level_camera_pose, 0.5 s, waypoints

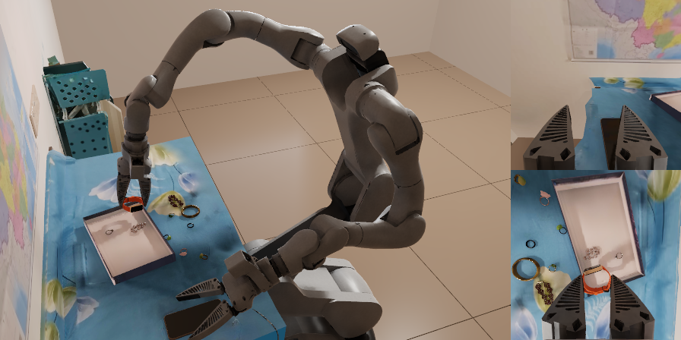R -393 991 1264, -16 98 -6, -95 -17 -27, 65. L -164 965 785, -87 38 -31, -33 0 94, 119. Base. Camera 1060, 0 56 83, 100 0 0
R402748566484598494405483473065 L459741446413538469467500594119 B500500500

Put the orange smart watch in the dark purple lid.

R397750563482598492409480462059 L459741446413538469466500594119 B500500501
